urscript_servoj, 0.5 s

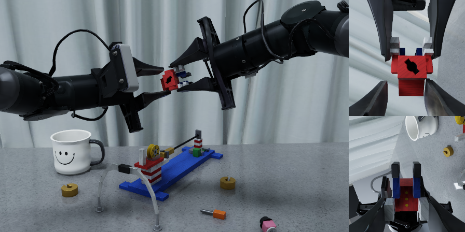R joints 21 91 -91 56 49 41, 368 -2 262, 41 82 -39, -39 -23 -89, 39. L joints -14 89 -65 70 -47 0, 388 37 248, 53 -85 0, -38 -24 -89, 38. Camera -287 31 369, 96 -3 -27, -3 -100 0
servoj([0.3628, 1.5891, -1.5901, 0.9758, 0.8476, 0.7201]) # right
rq_move(154) # right
servoj([-0.2442, 1.5479, -1.1311, 1.2262, -0.8260, 0.0031]) # left
rq_move(158) # left

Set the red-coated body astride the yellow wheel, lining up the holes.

rq_move(183) # right
servoj([-0.2671, 1.5737, -1.1609, 1.2301, -0.8179, 0.0096]) # left
rq_move(155) # left
